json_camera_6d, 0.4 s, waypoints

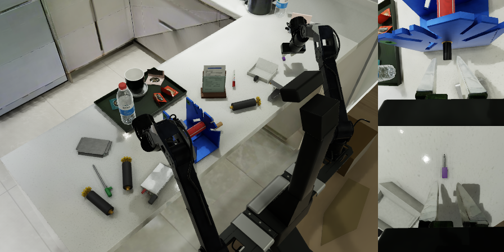R 491 -353 1768, -3 19 98, 100 -5 4, 30. L -65 59 1338, 35 2 94, 61 75 -24, 33. Camera 1148, 0 -66 -75
{"right": {"position": [0.491, -0.353, 1.768], "rotation": [-0.055, -0.980, 0.193, 0.998, -0.048, 0.042], "gripper": 0.030}, "left": {"position": [-0.065, 0.059, 1.338], "rotation": [0.713, -0.657, -0.245, 0.610, 0.753, -0.245], "gripper": 0.033}}

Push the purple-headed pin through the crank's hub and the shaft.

{"right": {"position": [0.486, -0.345, 1.806], "rotation": [-0.055, -0.980, 0.192, 0.998, -0.048, 0.042], "gripper": 0.030}, "left": {"position": [-0.065, 0.059, 1.338], "rotation": [0.713, -0.657, -0.245, 0.610, 0.753, -0.245], "gripper": 0.034}}
